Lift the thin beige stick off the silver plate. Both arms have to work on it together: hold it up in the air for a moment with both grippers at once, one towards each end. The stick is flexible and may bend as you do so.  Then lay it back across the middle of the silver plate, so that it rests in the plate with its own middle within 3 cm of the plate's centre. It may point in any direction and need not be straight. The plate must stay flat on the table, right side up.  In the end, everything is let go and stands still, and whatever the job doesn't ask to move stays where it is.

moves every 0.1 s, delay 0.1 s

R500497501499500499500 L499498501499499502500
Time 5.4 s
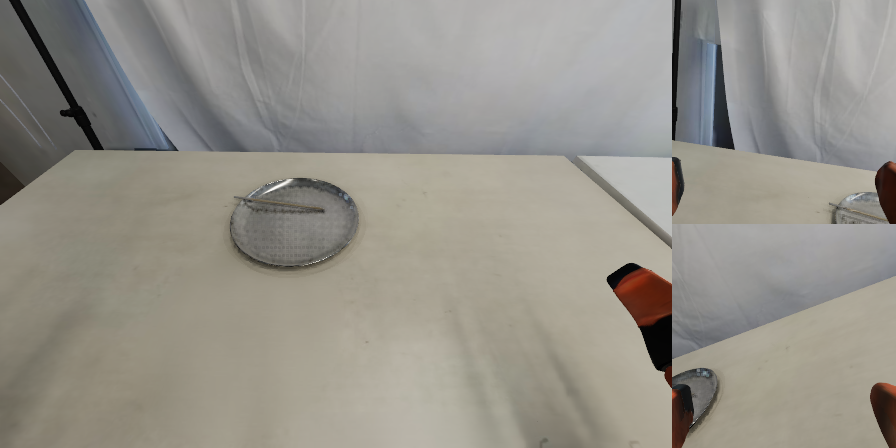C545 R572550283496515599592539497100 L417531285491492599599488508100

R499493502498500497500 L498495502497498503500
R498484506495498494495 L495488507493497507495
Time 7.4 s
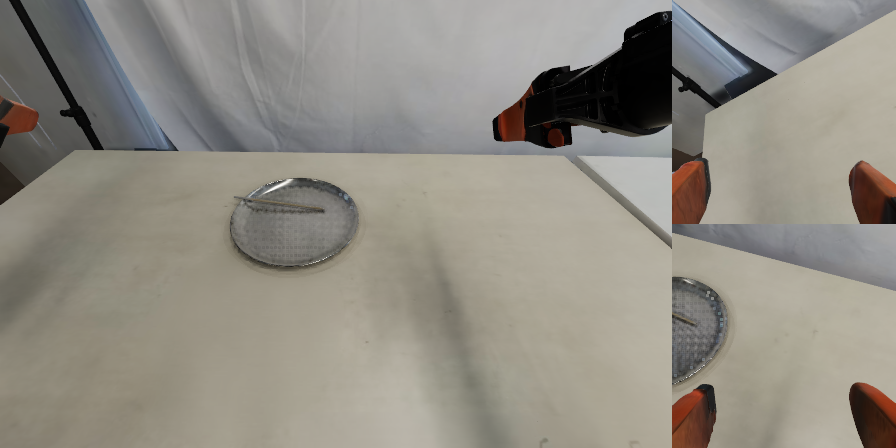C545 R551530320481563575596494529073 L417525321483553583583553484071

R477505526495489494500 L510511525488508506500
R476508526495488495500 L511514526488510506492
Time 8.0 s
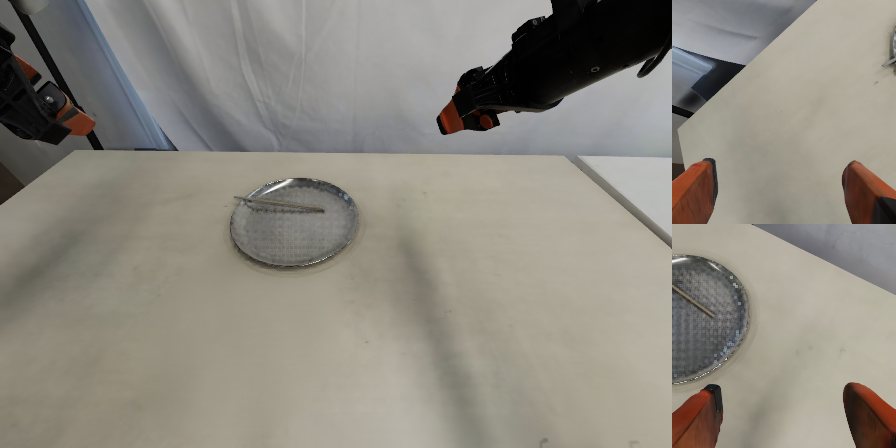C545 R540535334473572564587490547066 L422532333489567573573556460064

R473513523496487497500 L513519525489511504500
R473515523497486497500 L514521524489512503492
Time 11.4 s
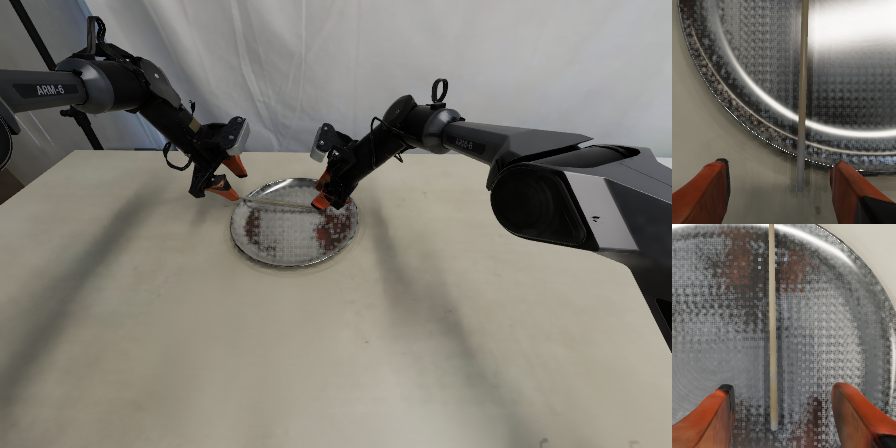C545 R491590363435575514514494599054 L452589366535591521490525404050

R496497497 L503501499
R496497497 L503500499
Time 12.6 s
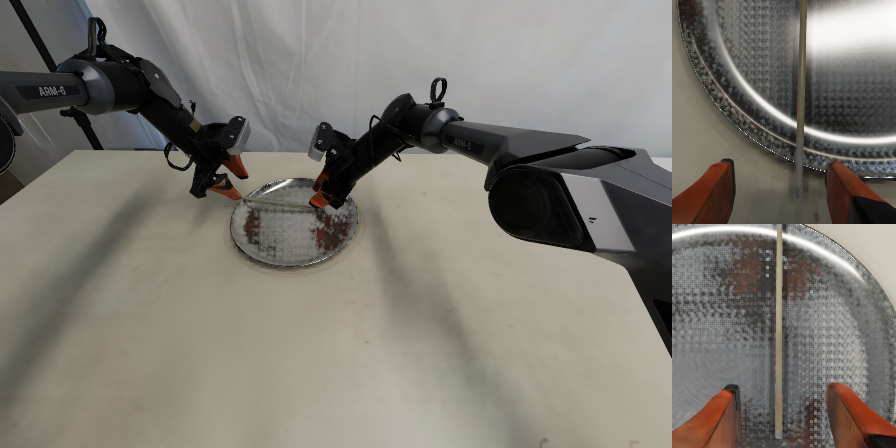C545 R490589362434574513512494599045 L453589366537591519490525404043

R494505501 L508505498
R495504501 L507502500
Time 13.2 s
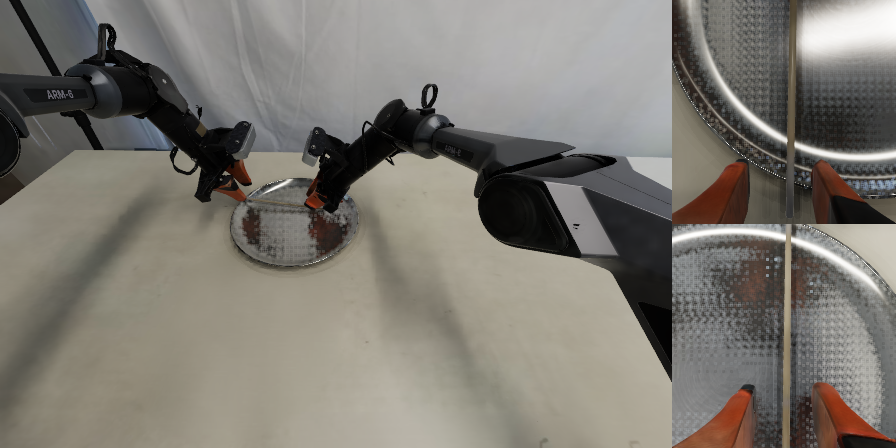C545 R487592361434574511510494599031 L455590364537591518489524404030

R496506503500501500495 L509506500
R497507502500501500495 L506509500
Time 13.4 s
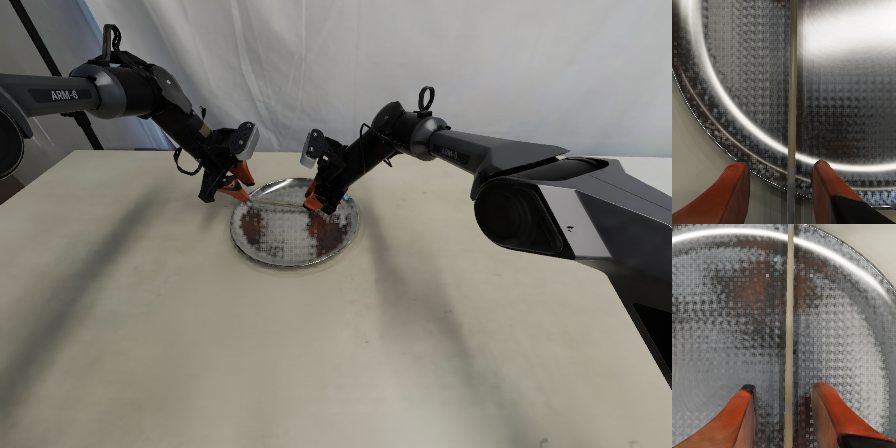C545 R486592362434574511510494599030 L457591364537591518489524404030

R497508502 L504509500
R499508502 L503511500
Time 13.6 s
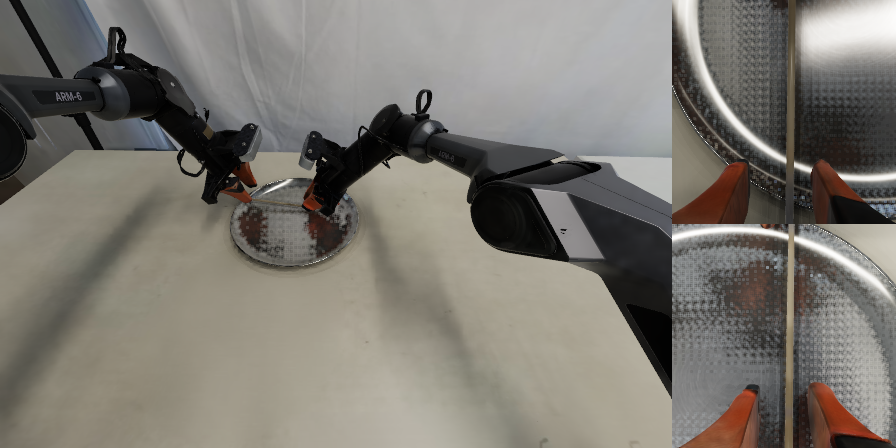C545 R485594361434574511510494599027 L458591364537591518489524404030

R499509502 L502512501
R500506503 L502509501
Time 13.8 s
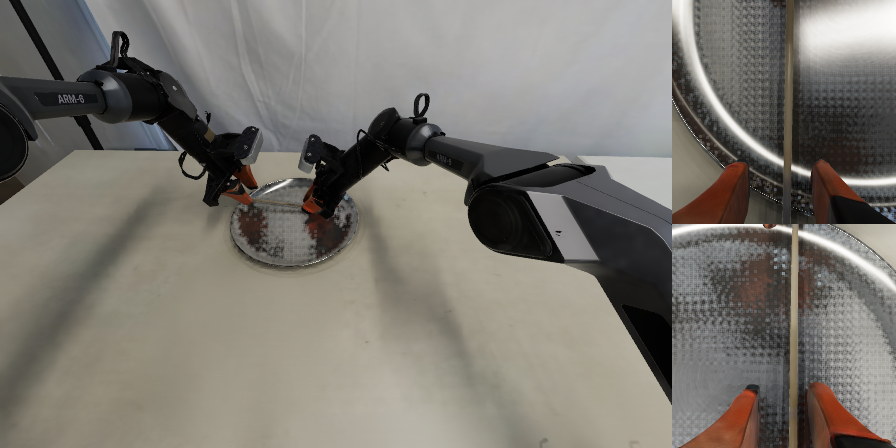C545 R485595361434574510510495599027 L458593364536591518489524404030

R500507503 L502509501
R501509503 L502509501
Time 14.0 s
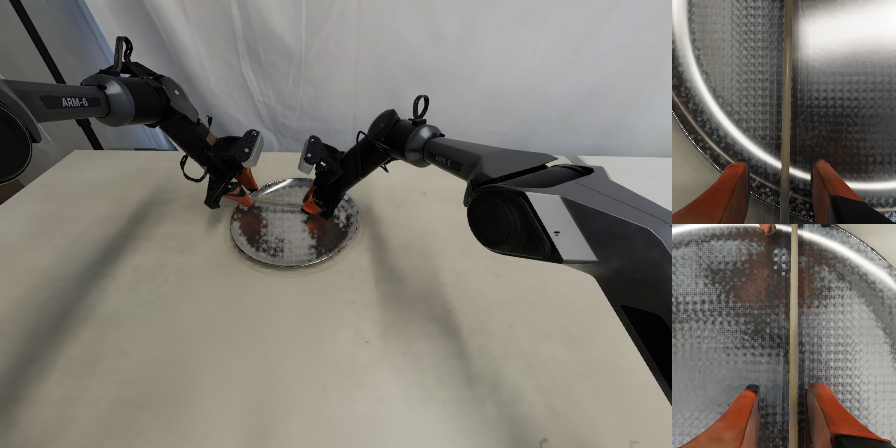C545 R485595361434574511510495599027 L458594364536591518489524403030

R501508503 L502508501
R501509503 L502508500
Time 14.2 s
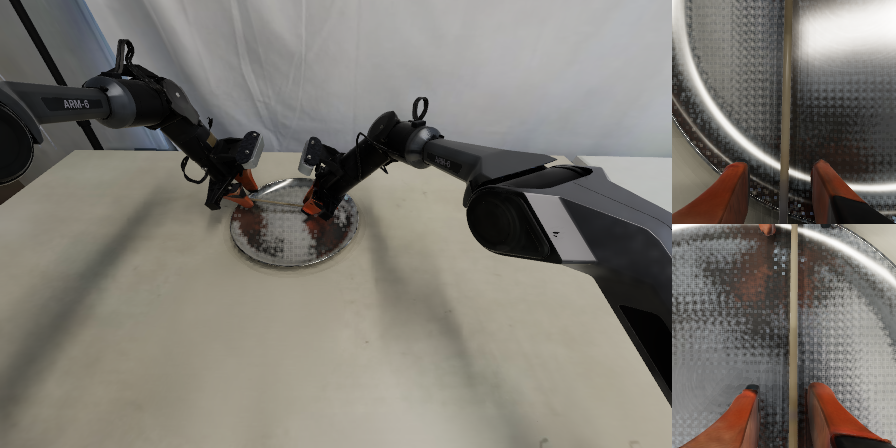C545 R485596361434574511510495599027 L458595364536591519490524403030

R501509502 L502508500
R501509503 L502509501
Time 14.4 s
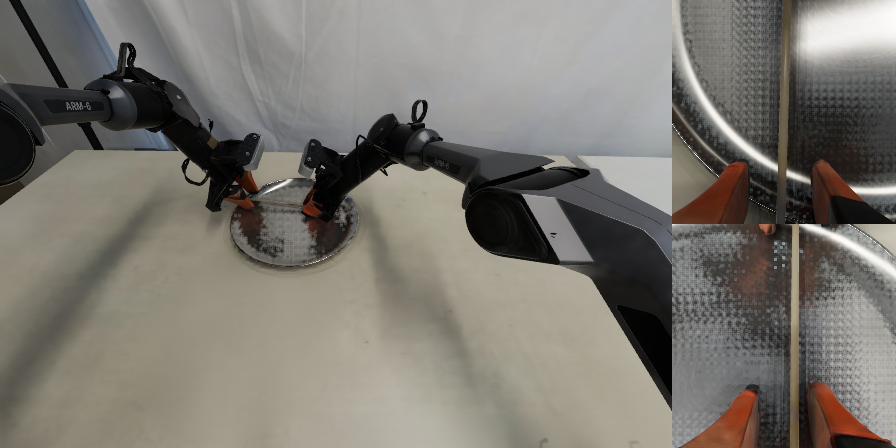C545 R485597361434574510510495599027 L458596364536591518490524403030

R501510503 L502510501
R501512502 L502511501
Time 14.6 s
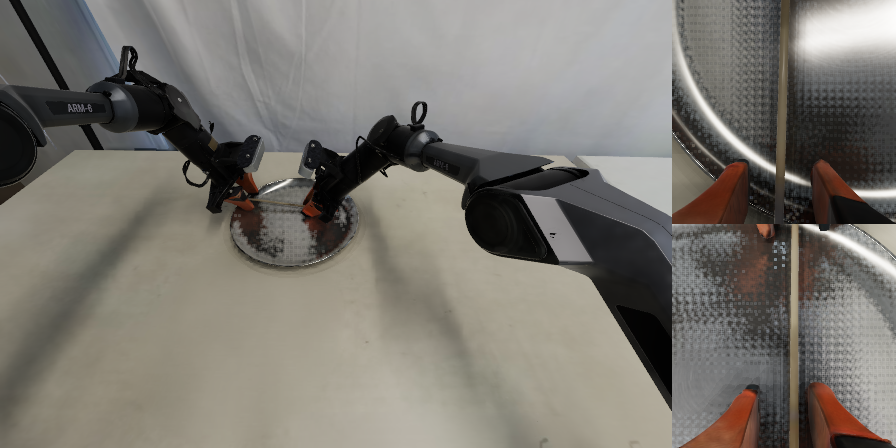C545 R485597361433574511510495599027 L458597364536591519490524403030

R502514502 L502512500
R500500500500500500500 L500500500
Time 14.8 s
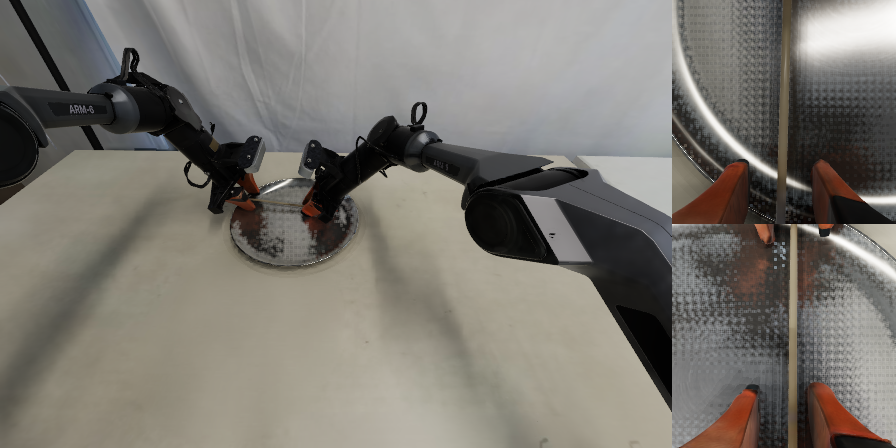C545 R484597362433573511510494599027 L458597364537591519490524404030

L500500500500500500500
hold
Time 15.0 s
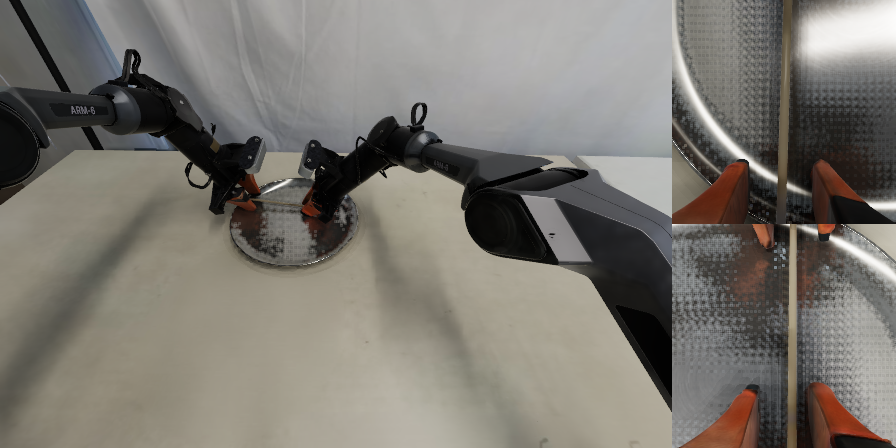C545 R484597362433573511510494599027 L459597364537591519490525404029

hold
R501501501500500500474 L500501501500500500470
R501501501500500500474 L500501501500500500470
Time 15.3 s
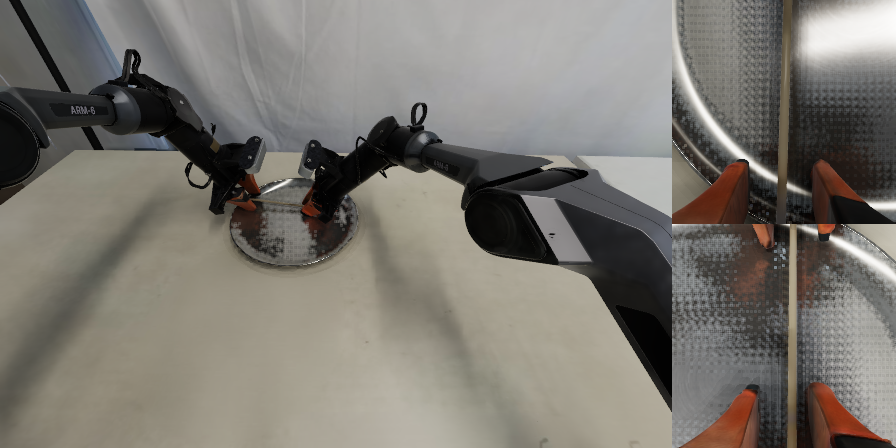C545 R484597362433573511510494599019 L459597364537591519490525404022

R500501501500500500489 L500500500500500500485
hold
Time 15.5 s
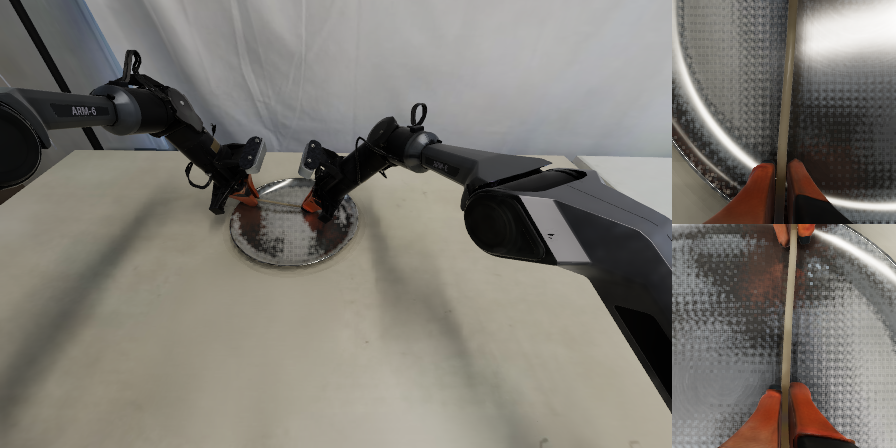C545 R484598362433573512510494599003 L459597364537591519490525404003

hold
hold
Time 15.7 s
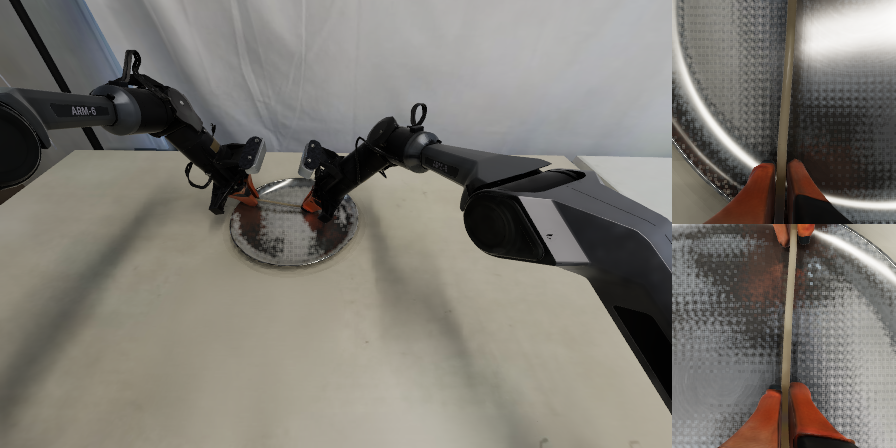C545 R484598362433573512510494599003 L459597364537591519490525404003

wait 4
R501492499 L500492500
R501484499 L501483499
R505465495 L504465496
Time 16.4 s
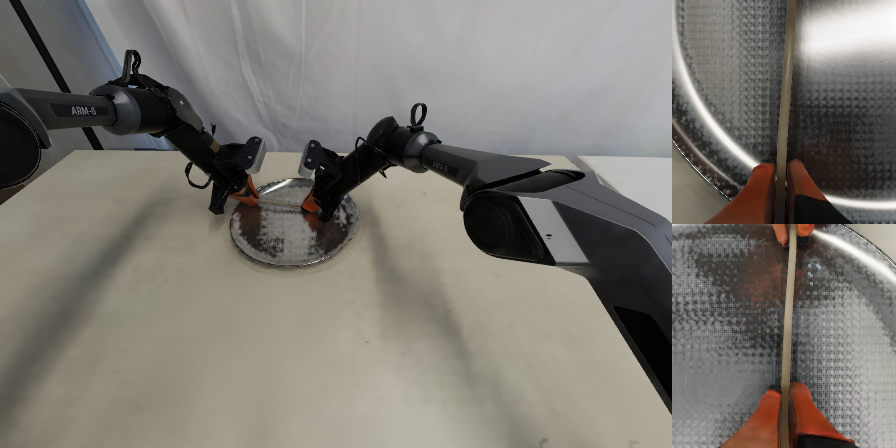C545 R484597362433573511510494599003 L459597364537591519490524404003

R509447493 L507447494
R517440487502500499498 L516440487502499499497
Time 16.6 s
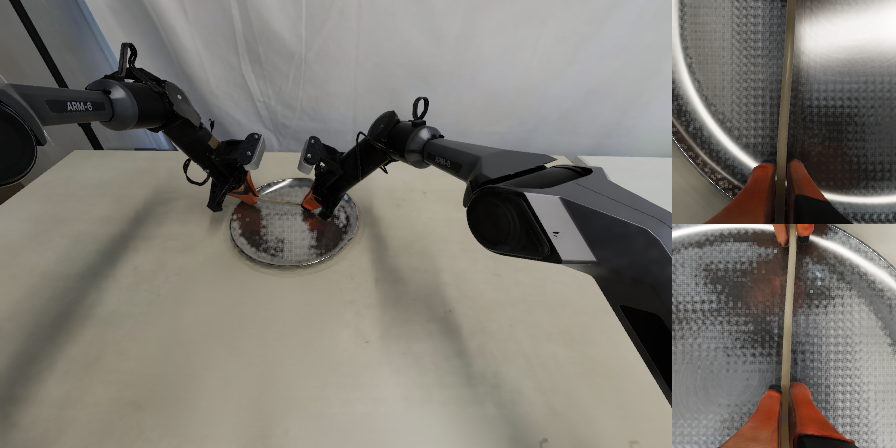C545 R485593361433574510510496599003 L459593363537591517490523403003

R524442481502500498498 L523442481
R521462482 L520462483
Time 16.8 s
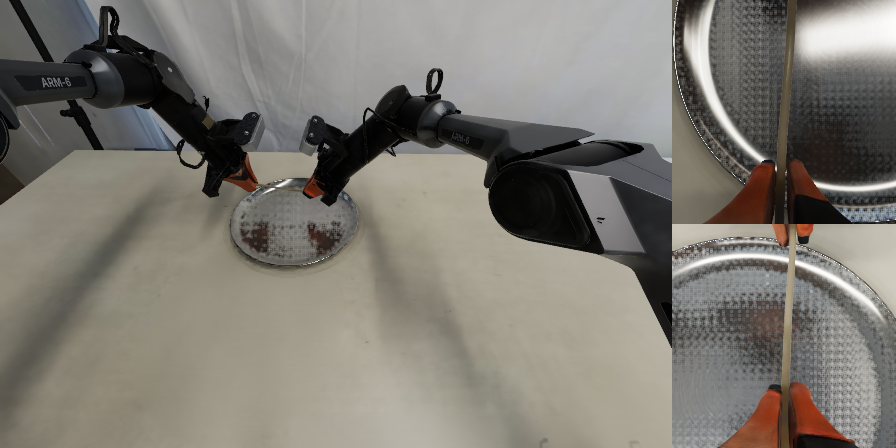C545 R488581358434574512511494599003 L462581361538591519490524403003

R515480487 L514481487
R509492490 L509493491500500500497
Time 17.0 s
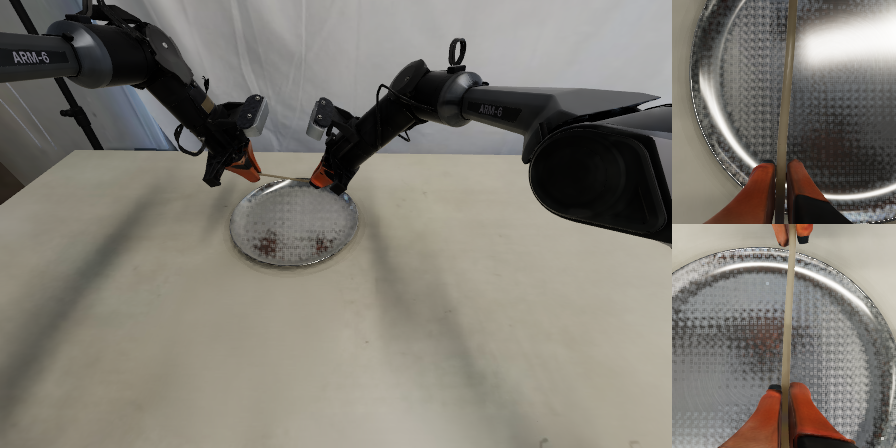C545 R491577356434574512511494599003 L465577359538590519491525404003

R507495492 L507496492
R507494494 L507494494
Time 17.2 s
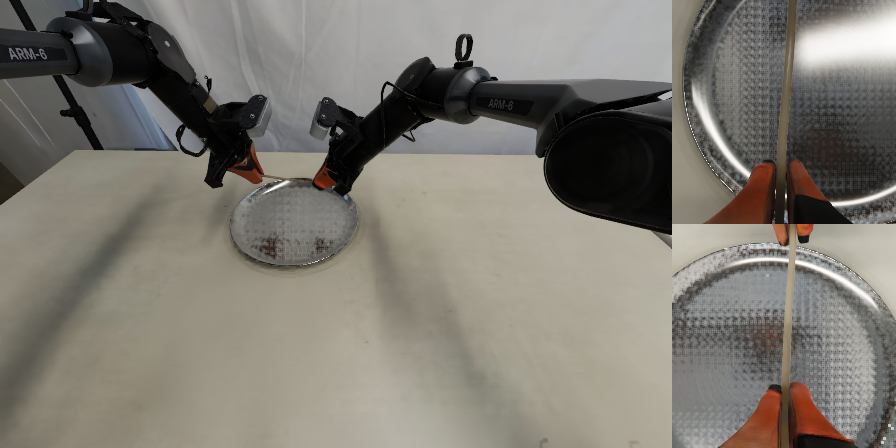C545 R492577354435575510511495599003 L466577357538591518490523403003

R506492497 L505492496
R503492499 L503492499
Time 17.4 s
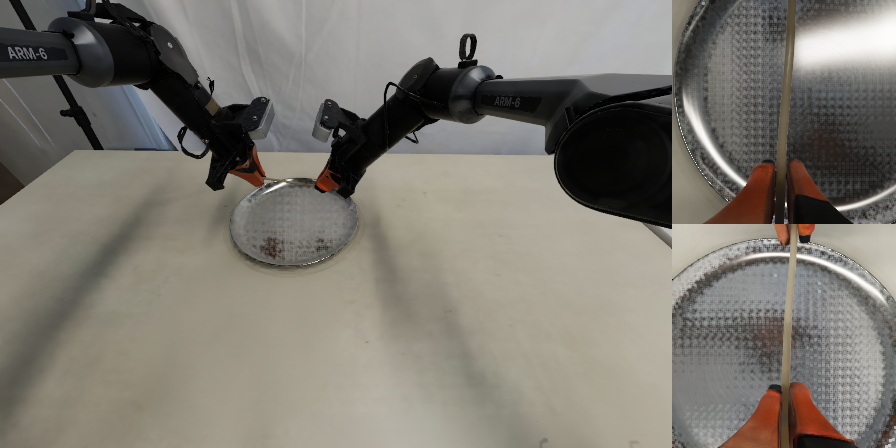C545 R493577353435575509510496599003 L467577355538591517489522403003

R502493501 L502493502
R501494502 L501494503
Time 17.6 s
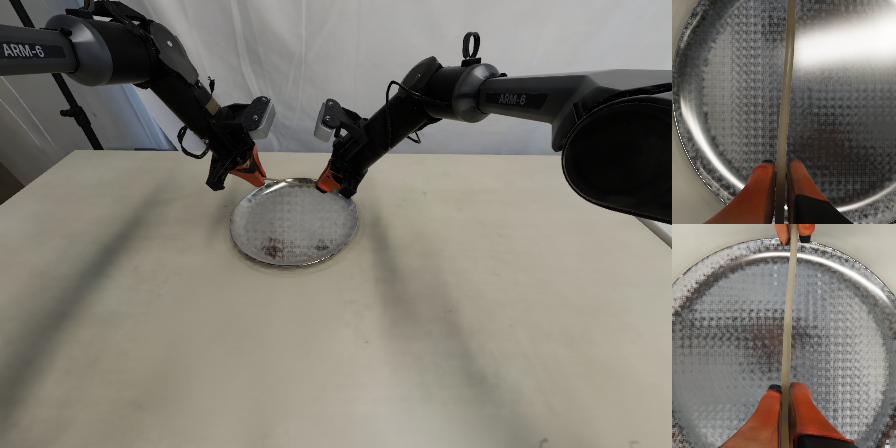C545 R493576352435575509510496599003 L468577355538591517489522403003

R501494502 L501494503
R501494502 L501494503
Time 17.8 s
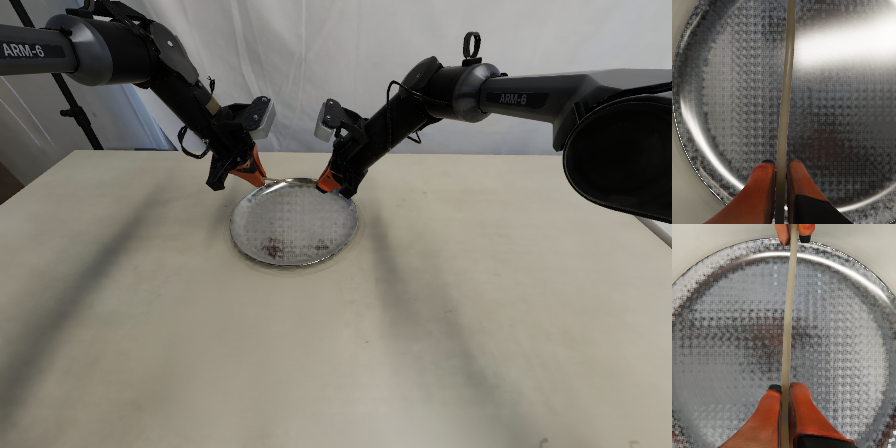C545 R493576352435575509510496599003 L468577355538591516489522403003

R501494503 L501494503
R500495502 L500495503
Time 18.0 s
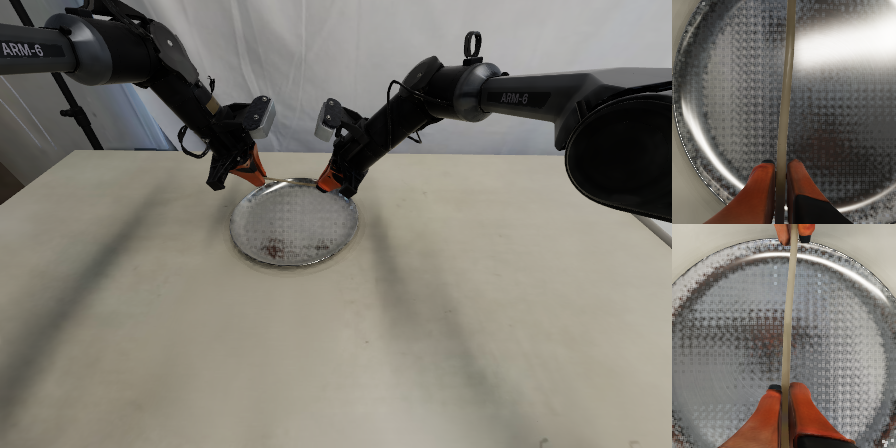C545 R494576352435575510510496599003 L468576355538591517489523403003

R500497501 L500497502
hold
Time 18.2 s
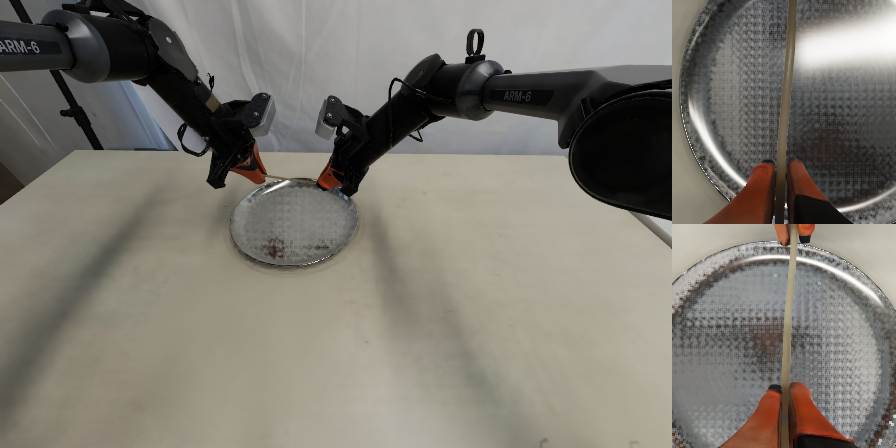C545 R494575353434575511510494599003 L468575355538590518490524403003

hold
hold
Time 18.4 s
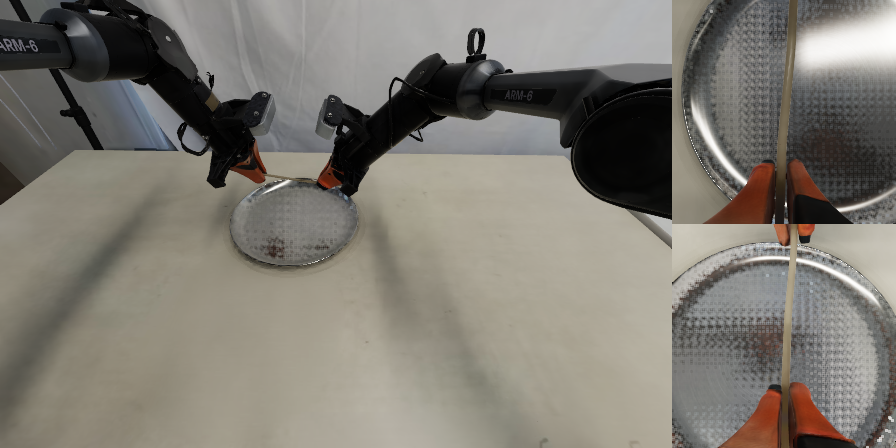C545 R494575353434575511510494599003 L468575355538590519490524403003

hold
R499514501 L499516501
R498529502 L498530502
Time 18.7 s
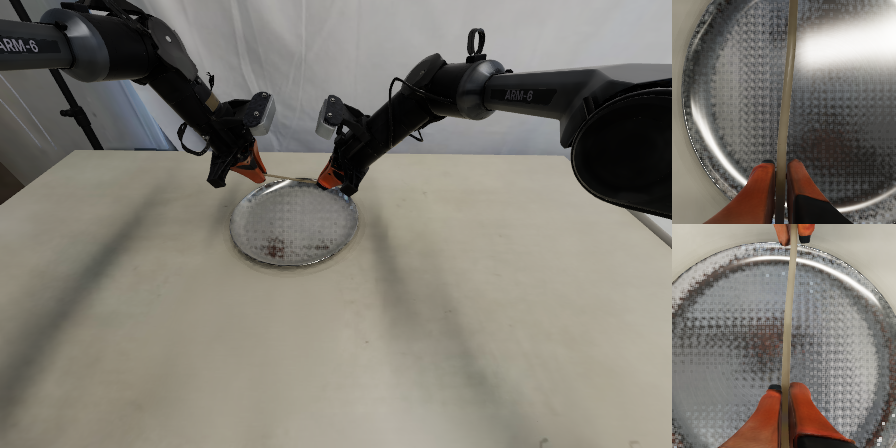C545 R494575353434575511510494599003 L468575355538590519491524403003

R498528502 L498529502
R498532501 L498532502
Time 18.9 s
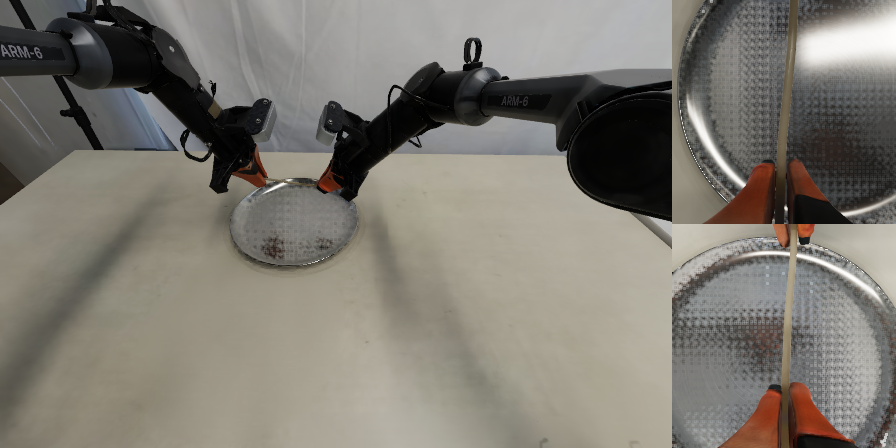C545 R494578353434574512510493599003 L468579356538590520491525404003

R498533500 L499533501
R498533500498501499498 L499534501
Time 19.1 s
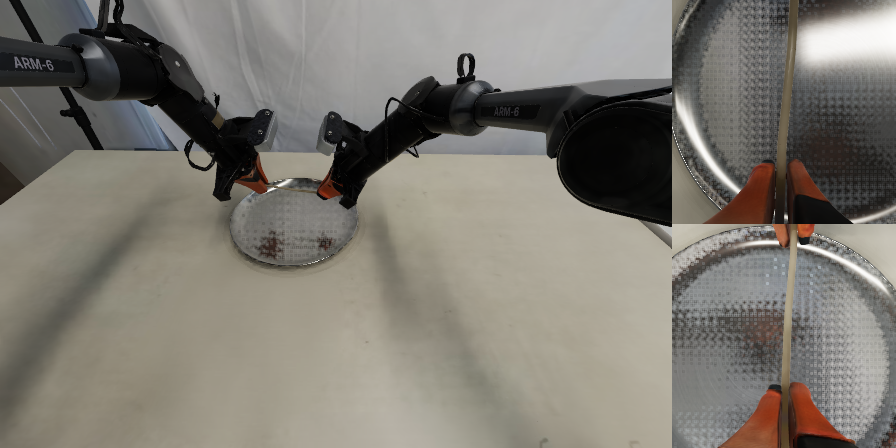C545 R493582353434574512510493599003 L468582356538590520491525404003

R498530500 L499531500
R498526499 L499526500
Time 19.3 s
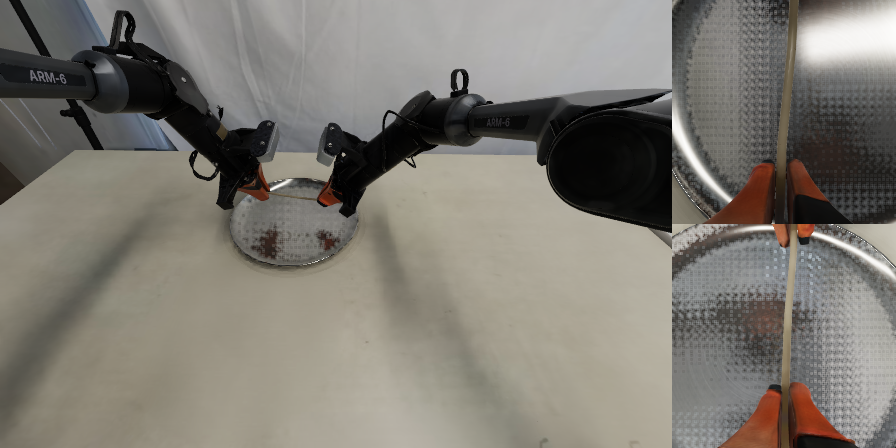C545 R493587353434574512510493599003 L468587356538590520491525404003

R499518499 L500518500
R498516499 L500516499
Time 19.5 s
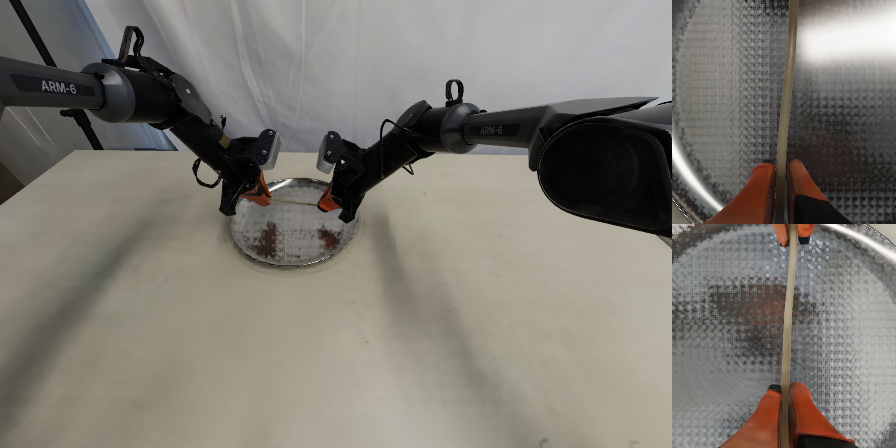C545 R493590354434575512510493599003 L468591356538590520491525404003

R498515499 L499516499
R499516499 L500517498
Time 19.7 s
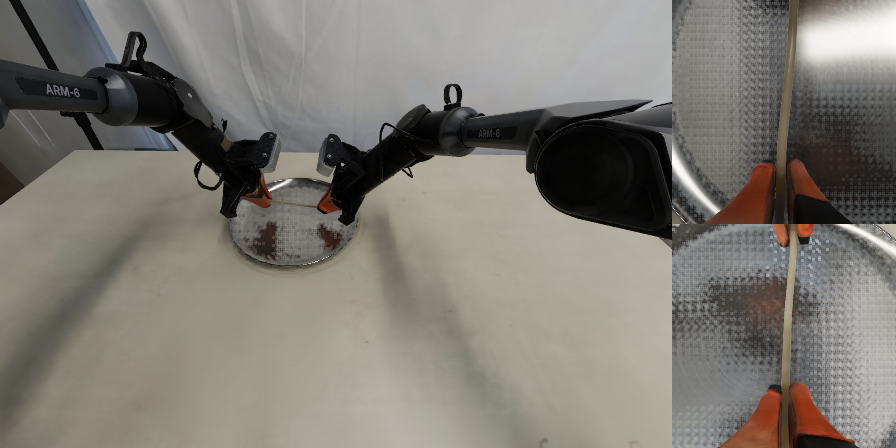C545 R493591354434574512510493599003 L468591356538590521491526404003

R499517498 L500517498
R499517498 L499517498
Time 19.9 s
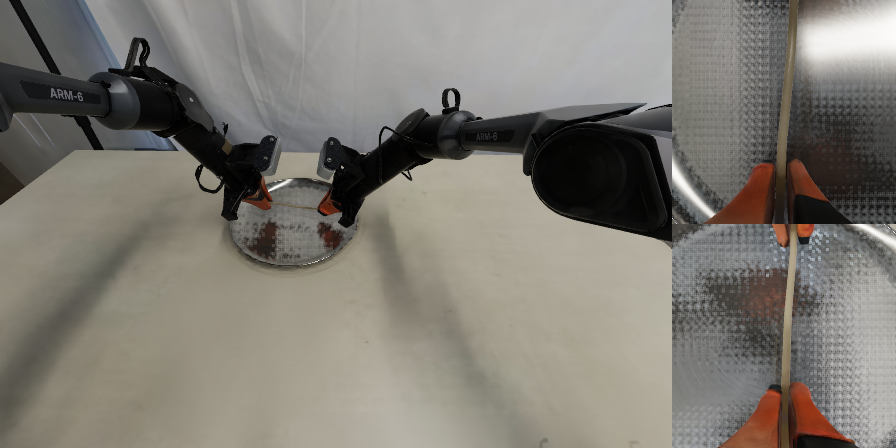C545 R493592354434575512510493599003 L468593356538590521491526404003

R498516498 L499517498
R498514498 L500514498
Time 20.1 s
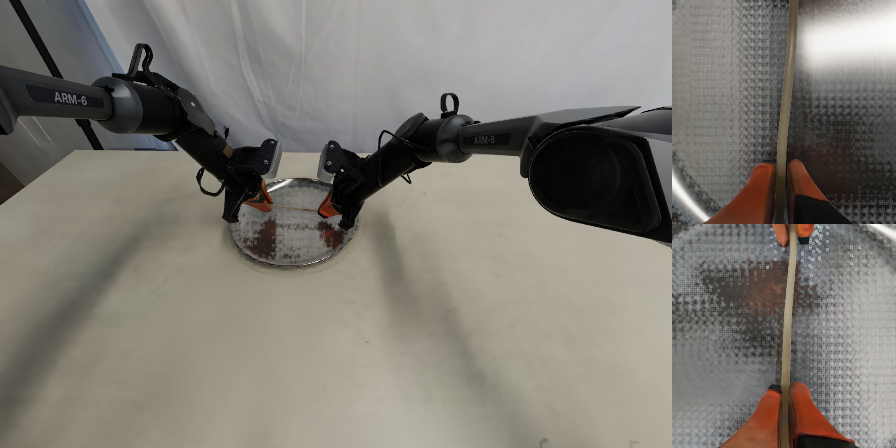C545 R493594354434574512510493599003 L468594356538590521491526404003

R499511498 L500511498
R499508499 L499509498
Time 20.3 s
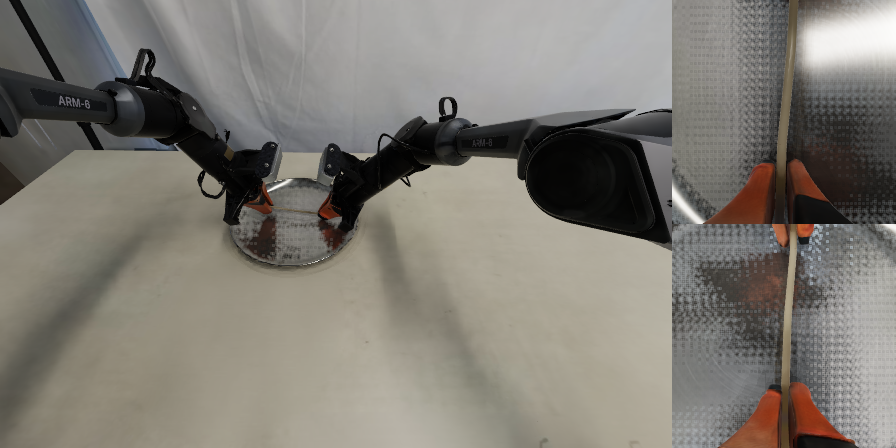C545 R493595354434574512510493599003 L468595356538590521491526404003

R499508499 L500508498
R499507499 L500508498
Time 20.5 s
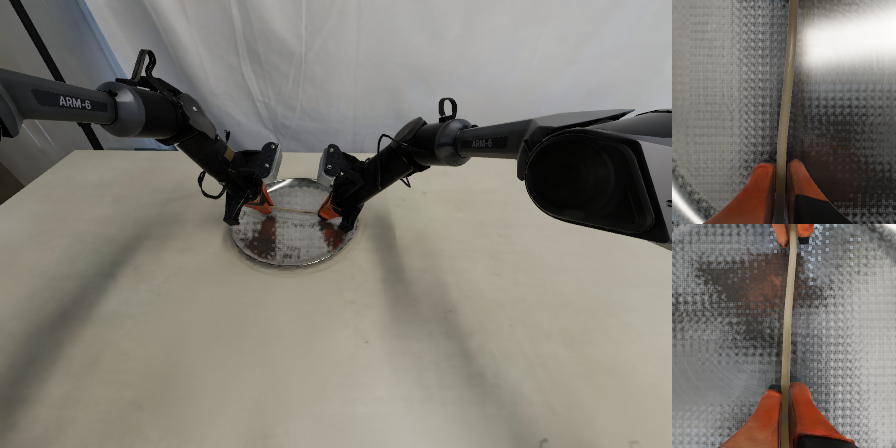C545 R493595354434574512510493599003 L468596356538590521491526404003

R499507499 L500507498
R499504499 L499504498
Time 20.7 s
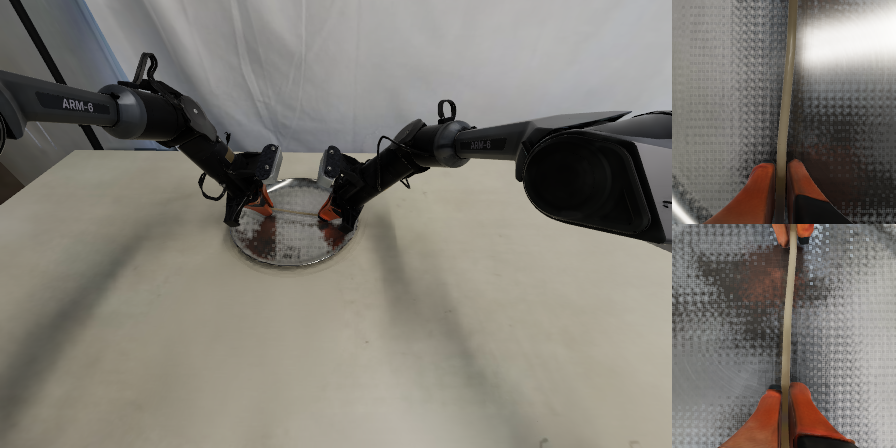C545 R494596353435575512510493599003 L468597356538590520491525404003

R499502500 L499502499
hold
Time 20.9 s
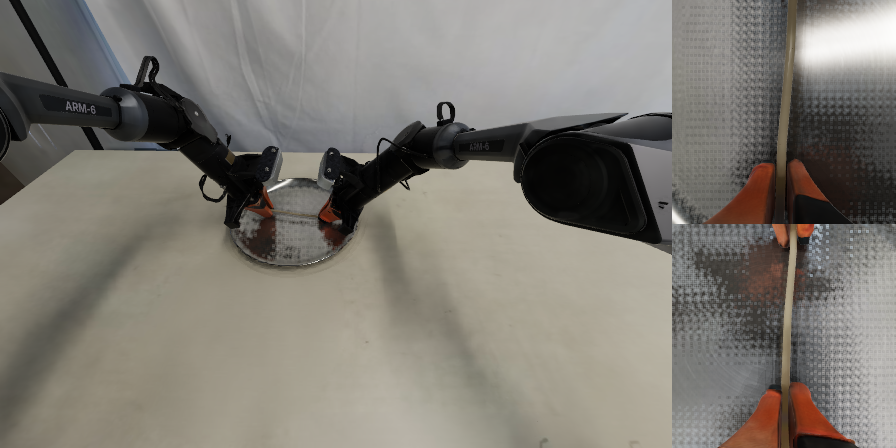C545 R493597353435575511510494599003 L468597356538590519490525404003

hold
hold
